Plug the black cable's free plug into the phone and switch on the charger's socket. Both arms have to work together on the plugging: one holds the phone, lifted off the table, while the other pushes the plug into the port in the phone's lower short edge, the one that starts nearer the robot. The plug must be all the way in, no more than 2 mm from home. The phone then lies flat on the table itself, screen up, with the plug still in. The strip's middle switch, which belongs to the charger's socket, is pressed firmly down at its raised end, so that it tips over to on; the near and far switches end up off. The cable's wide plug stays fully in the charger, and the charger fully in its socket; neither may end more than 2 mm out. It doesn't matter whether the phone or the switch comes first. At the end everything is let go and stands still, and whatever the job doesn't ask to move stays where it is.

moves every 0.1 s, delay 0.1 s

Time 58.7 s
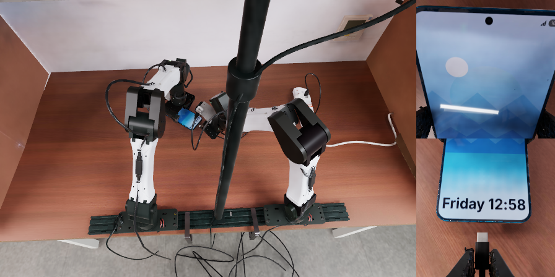C560 R489705385446578533554502584009 L466706400499600498554503584075

R496500504
R496500504
R498501502
hold
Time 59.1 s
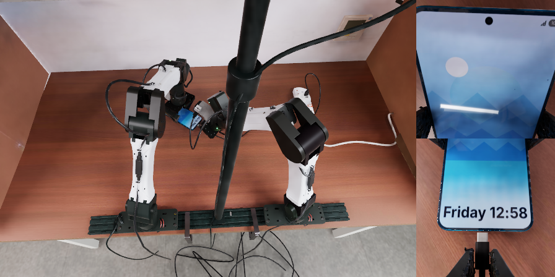C560 R487705386446577533555503584009 L466706400498600498554503584075

hold
hold
hold
hold
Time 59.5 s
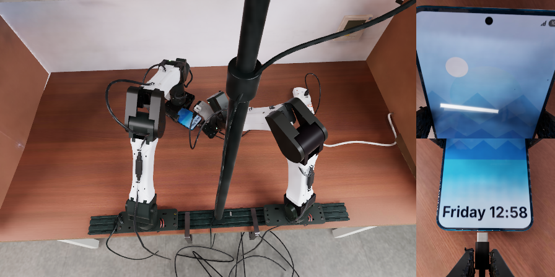C560 R487705386447578533555503583009 L466706400498600498554503584075

hold
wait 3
R498499501
R497499501
R496498502
